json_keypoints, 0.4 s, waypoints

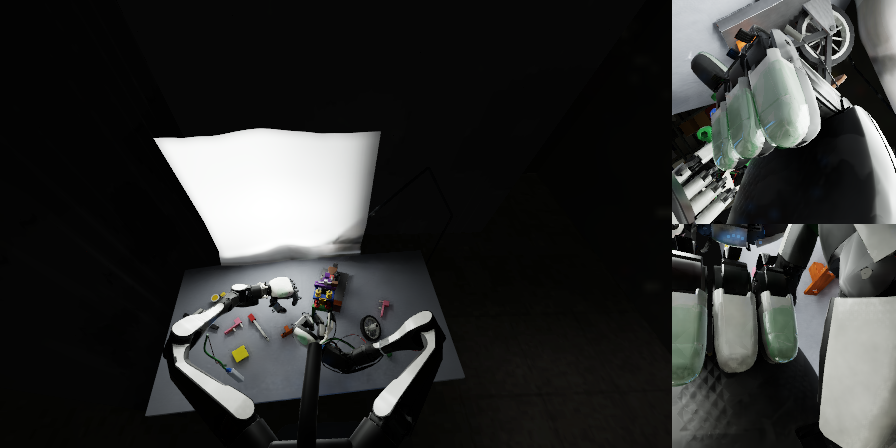R 343 33 128, 57 -2 -82, -11 -99 -4, 9, tips 44 87 62, 47 56 70, 19 76 -1, 32 72 -13, 47 73 -29. L 412 139 65, -45 -38 -81, 58 -81 6, 30, tips 14 -99 66, 19 -46 73, 9 -76 -4, 27 -74 -14, 44 -77 -30. Camera -43 -41 1200, 63 -2 -78, -2 -100 1
{"right": {"points": [275.0, 36.4, 226.8, 344.9, 47.6, 128.9, 341.8, 19.3, 127.6], "thumb": [43.9, 87.0, 62.0], "index": [47.3, 56.2, 69.5], "middle": [19.3, 76.0, -1.1], "ring": [32.0, 72.2, -13.0], "little": [46.6, 72.7, -28.7]}, "left": {"points": [466.1, 185.0, 161.6, 426.1, 118.8, 66.5, 397.6, 159.2, 63.3], "thumb": [14.3, -98.8, 66.2], "index": [19.4, -45.9, 72.6], "middle": [9.0, -75.9, -4.3], "ring": [27.2, -74.2, -14.1], "little": [44.4, -77.1, -29.7]}}

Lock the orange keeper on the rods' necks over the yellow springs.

{"right": {"points": [275.0, 36.4, 226.8, 344.4, 43.4, 128.6, 342.3, 23.5, 127.7], "thumb": [44.1, 87.4, 62.0]}, "left": {"points": [438.5, 210.9, 134.4, 383.2, 145.6, 45.8, 354.9, 193.2, 45.8], "thumb": [14.4, -98.4, 66.1], "index": [19.4, -46.0, 72.6]}}
